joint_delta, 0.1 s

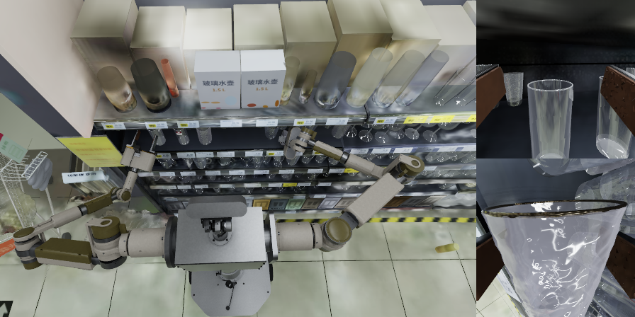R joints -2 35 -114 51 72 -12, 550 -337 52, 63 -5 -77, 75 -22 63, 76. L joints 43 12 -115 85 54 -151, 528 363 162, 92 -30 25, -31 -95 -1, 84. Camera -161 -48 1230, 46 -2 -89, -4 -100 0

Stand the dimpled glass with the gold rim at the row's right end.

R499502496497502503489 L499501501496497501500
